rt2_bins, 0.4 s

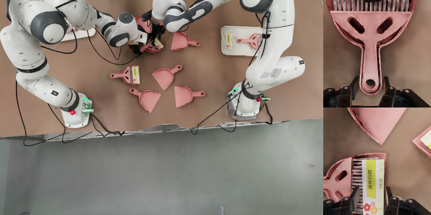R 402 4 31, -10 13 -99, 59 -79 -16, 51. L 320 141 15, 0 -1 -100, -85 -53 0, 48. Camera -315 8 1161, 22 -1 -98, -7 -100 -1

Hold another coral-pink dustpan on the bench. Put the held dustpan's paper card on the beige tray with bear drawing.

0 128 129 123 128 128 128 110 128 128 128 128 128 128 117
